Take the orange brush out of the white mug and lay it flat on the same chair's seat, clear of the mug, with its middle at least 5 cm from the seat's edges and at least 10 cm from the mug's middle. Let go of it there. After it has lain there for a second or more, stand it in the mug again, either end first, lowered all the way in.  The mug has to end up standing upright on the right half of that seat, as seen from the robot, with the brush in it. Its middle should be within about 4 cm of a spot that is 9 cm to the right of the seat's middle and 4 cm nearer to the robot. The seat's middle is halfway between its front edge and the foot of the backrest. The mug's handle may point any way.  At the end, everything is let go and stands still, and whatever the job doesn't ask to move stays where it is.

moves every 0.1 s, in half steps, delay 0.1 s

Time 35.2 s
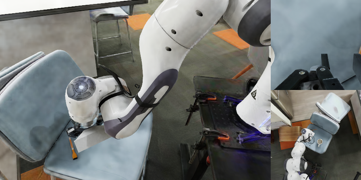C542 R458660358486595528413501450036e557524347

R444558460518502511500
R450554470516502509500
R456552478512502507500
R459548483511500507500
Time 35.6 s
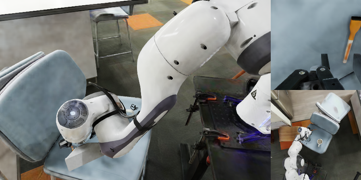C542 R452665350482592535411501454036e557533339

R464544486511500507500
R470540490509500505500
R474538489509498505500
R476538489507498504500
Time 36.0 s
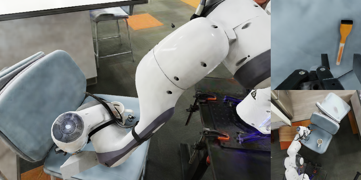C542 R449667348481590539410500455036e556539337

R476538489507498504500
R479536492508498502500
R483534495506498502500
R486530498506496502500
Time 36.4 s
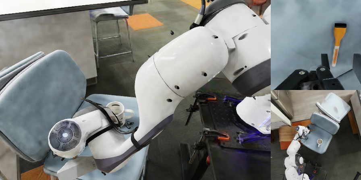C542 R447669346480589541410500456036e556543336

R487528501
R491528504
R491528504
R493526502
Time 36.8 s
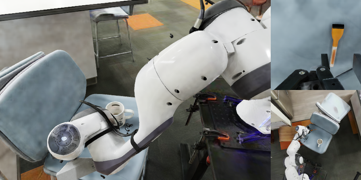C542 R447670346479589542410500456036e556545335

R494518500
R494510500
R496500501
R498496501
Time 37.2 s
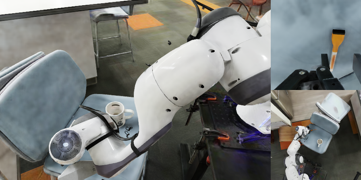C542 R446673346479588543411500455036e556548335

R499494502
R501496502
R504498499
R505498497
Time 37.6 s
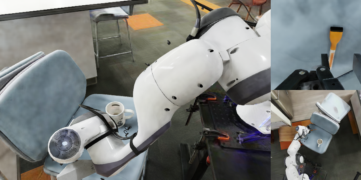C542 R445672346478588543411500455036e555549336

R505498497
R505498497
R505498497
R505498497
R501518502499502498500
R498534506499504498500
R495544509
R489544510
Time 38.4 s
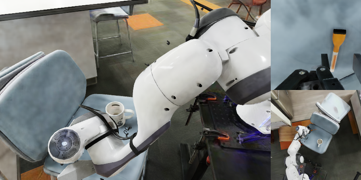C542 R446674347480588543410501456036e555549336

R485546508499502502500
R486544505
R487540501
R488538499
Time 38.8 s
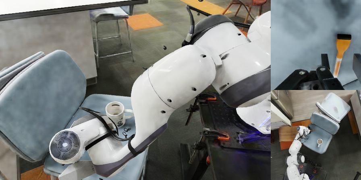C542 R446678348481588543410502456036e554553338

R488534499
R487534501
R487534501
R490528499
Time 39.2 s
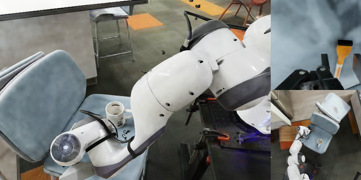C542 R445681349481588543410502456036e554557338

R490524497
R493518496
R493516496
R493514496
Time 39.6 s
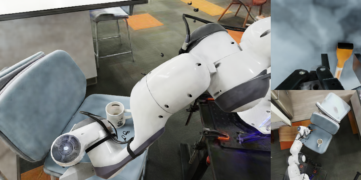C542 R445683349480588543410502456036e554559339

R495514497
R495514497
R497512497
R499508498
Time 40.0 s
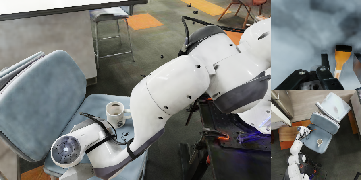C542 R444684349480588543410501456036e554560339

R498502499
hold
hold
hold
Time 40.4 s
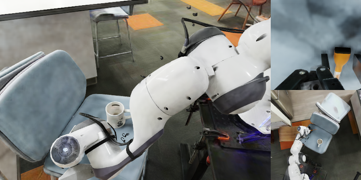C542 R444685349480588543410500457036e554561340

hold
R500500500500500500464
R500500500500500500464
R502500501500500500468
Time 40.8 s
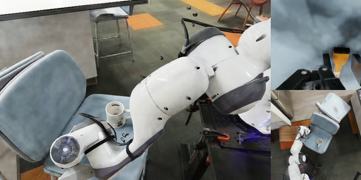C542 R444684348480588542410500457027e554561340

R505504503501500498478
R505504503501500498483
R505502503500500500483
R505502503500500500483
R503502503
R503502503
R503502503
R503500503
R507468506495500497490
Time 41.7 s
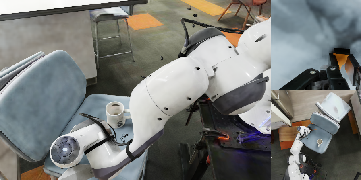C542 R444685348480588542409500457017e554561340

R510434509489500493490
R519390515476500487490
R524352517465500482490
R531324515454500477490
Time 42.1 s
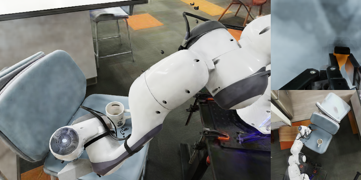C542 R444680351482590539409500458017e553555341

R532356502461498481490
R542354497460498481490
R557360497458496478490
R565356503453496475490
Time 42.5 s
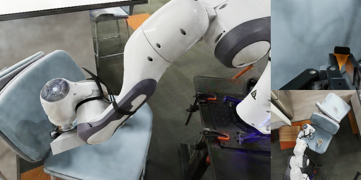C542 R445661356489597521409499459017e552535352

R573354522449496474490
R579358538447496473490
R583380547450496476490
R585402547456496480490
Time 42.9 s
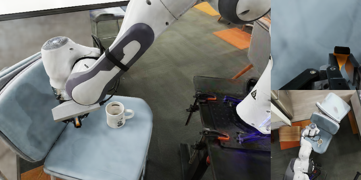C542 R453645362502600497409500459017e555520365

R579424538463496484490
R579442536467496485490
R579452538467496485490
R579456544467496485490
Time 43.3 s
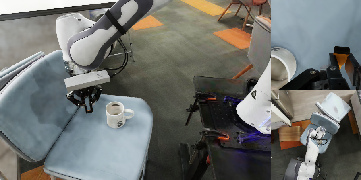C542 R463638371511597478409501459017e559513378

R558458530476496489490
R557456534475496491490
R557456534475496491490
R561456535474496489490
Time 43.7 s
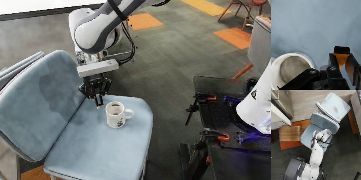C542 R472638379517592465409501459017e561511386

R553458535478498490490
R546458531479498492490
R537460522483498493490
R533462515485498494490
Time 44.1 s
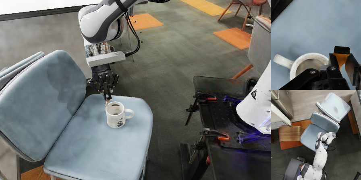C542 R479636386521587456409501458017e562511392

R527464509487498494490
R521466506488498497490
R517468505490498497490
R515468506490498497490
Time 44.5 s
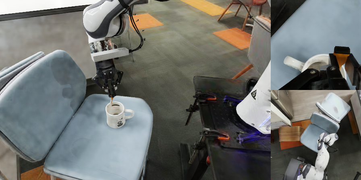C542 R483635389523584451409500458017e563511395

R517470507493498496490
R514470508493498496490
R511472505492498498490
R506472502494498498490
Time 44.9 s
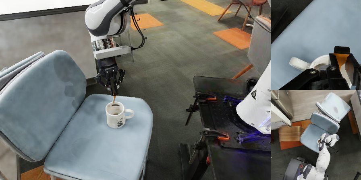C542 R486635391524582448409501458017e564511396

R502474499
R499474496
R498474493
R498474493
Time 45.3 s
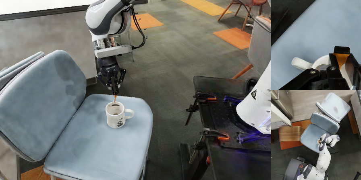C542 R486635392524581447409500458017e564511397

R499476498
R499480502
R501484504
R501492504
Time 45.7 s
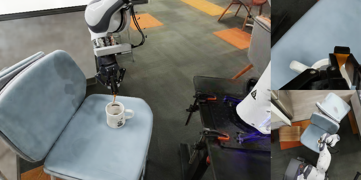C542 R486632391525580446409499458017e564511397

R503498503
R504502501
R504504501
R504504501
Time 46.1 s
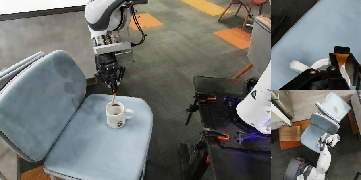C542 R486631391524580446409499458017e565510398

R502504501
R502504501
hold
hold
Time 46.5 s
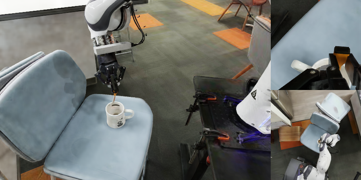C542 R486631391525581447409500457017e565510398

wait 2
R499530504
R500556508
R497584512
R493602519
R489600520
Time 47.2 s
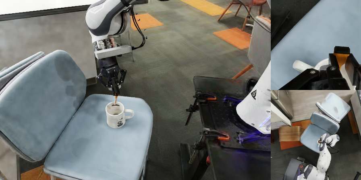C542 R488637391526580447409502458017e563513398

R484592523
R479578523500496506490
R479566523500496506490
R479556523500496506490
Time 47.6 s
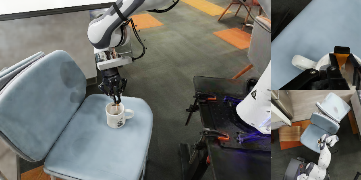C542 R488649392527580446409503459017e560520400

R480542520500498506490
R481538518500498506490
R483534516500498506490
R483534516500496506490
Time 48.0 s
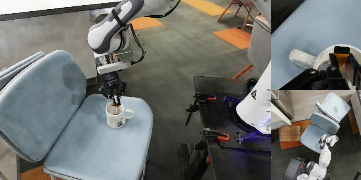C542 R488654393527580446409503459017e559524401

R484534514500496506490
R484536514500496506490
R486536515500496506490
R486530515500498506490
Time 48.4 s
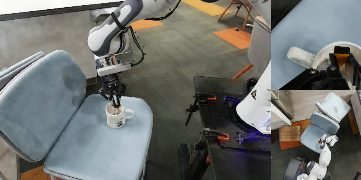C542 R488656393527580446409502458017e558526401

R486524515500498506490
R486518515500498506490
R486514515500496506490
R486514515500496506490
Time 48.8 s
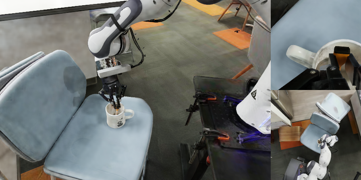C542 R487658393526580446409502458017e557527401

R489514511
R492512506
R495508503
R496502499
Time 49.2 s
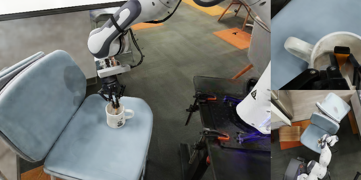C542 R486660395525581447410500457017e557529401

hold
R499496498
R501496496
R501496496
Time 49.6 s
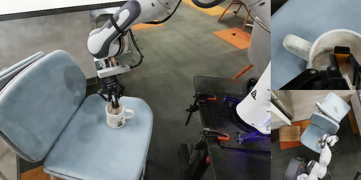C542 R485660395525581447410500457017e557529401

R501498496
R503498497
R503498497
R503498497
R502498499
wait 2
R502496499501502498517
R502496499501502498517
R502496499501502498517
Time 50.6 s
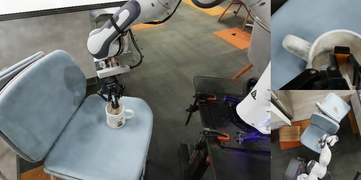C542 R485660395525581447410500457021e557529401

R502496499501502498508
R502496499
R502496499
R502496499
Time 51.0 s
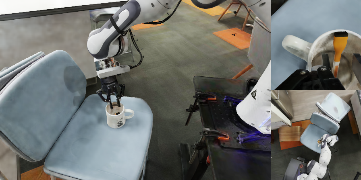C542 R485660395525581447410500457034e557529401

R502496499
R502496499
R502496499
R502498499
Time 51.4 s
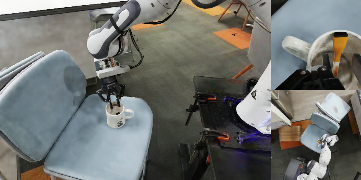C542 R485660395525581447409501458033e557529401

R500478506
R496460514
R491432525
R485412531
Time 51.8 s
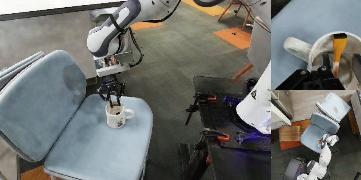C542 R485657395526581447409501458033e557527401

R485410531
R485416531
R489446524
R493476517
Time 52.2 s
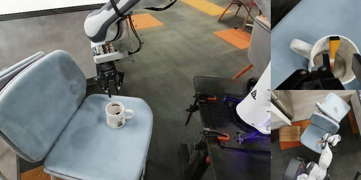C542 R484644399525581447409501458033e560521400

R495498511
R497510510
R498510508
R495510509
R496510507
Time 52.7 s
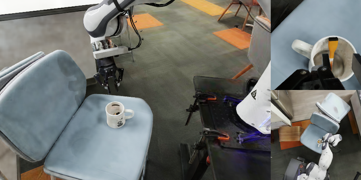C542 R483641400525581447409501458033e560520400

R496510507
R495508505
R493506502
R492502500
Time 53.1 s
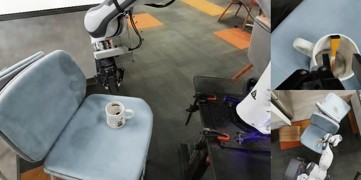C542 R484642401525581447409501458033e560520401

R494500498
hold
hold
hold
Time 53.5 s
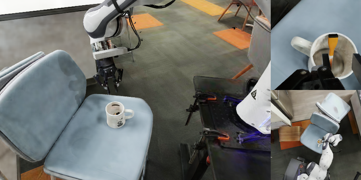C542 R483642401525581447409500457033e560521402

hold
hold
hold
hold
